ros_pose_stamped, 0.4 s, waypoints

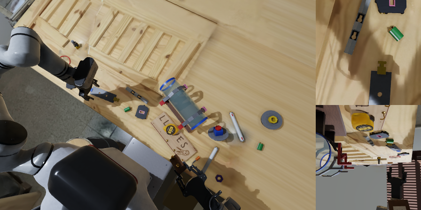R 158 -166 229, 29 95 -11, -96 29 -3, 30. L 207 306 118, -5 -8 -100, -96 -26 7, 58. Camera 228 -95 763, 11 19 -97, 54 -84 -10
right_pose: {position: {x: 0.1585, y: -0.1662, z: 0.2293}, orientation: {x: -0.451, y: 0.591, z: 0.391, w: 0.543}}
right_gripper: {position: 0.0297}
left_pose: {position: {x: 0.2074, y: 0.3057, z: 0.1183}, orientation: {x: 0.795, y: -0.605, z: 0.004, w: 0.046}}
left_gripper: {position: 0.0578}

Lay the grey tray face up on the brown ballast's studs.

right_pose: {position: {x: 0.1583, y: -0.1662, z: 0.2293}, orientation: {x: -0.452, y: 0.590, z: 0.391, w: 0.543}}
right_gripper: {position: 0.0000}
left_pose: {position: {x: 0.2101, y: 0.3534, z: 0.1035}, orientation: {x: 0.768, y: -0.640, z: 0.003, w: -0.002}}
left_gripper: {position: 0.0565}
